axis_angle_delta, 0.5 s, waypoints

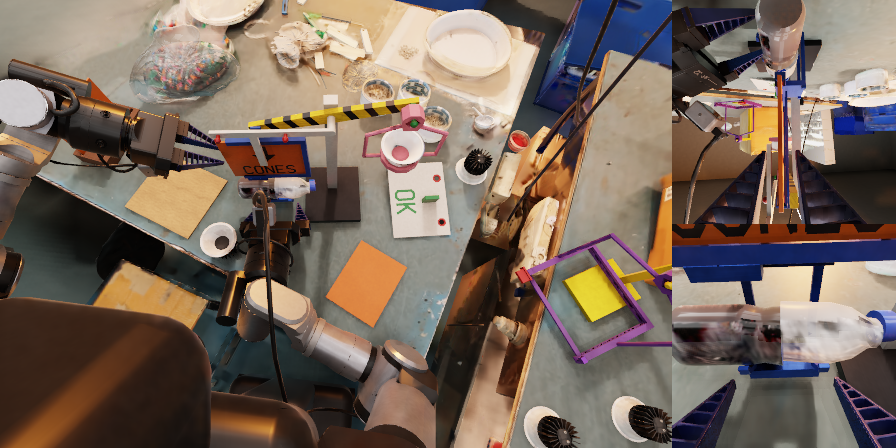R 443 6 35, 92 13 -37, 14 -99 0, 89. L 466 100 206, 12 -84 -52, 99 14 0, 29. Camera 146 -165 762, 35 4 -94, 11 -99 0

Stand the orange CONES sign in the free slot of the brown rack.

right position: 1.7 0.2 -0.6; rotation: 0.87 -0.21 -0.46 0.2; gripper: 9.0
left position: 0.3 -2.3 0.1; rotation: -0.40 -0.36 -0.84 0.4; gripper: 2.8
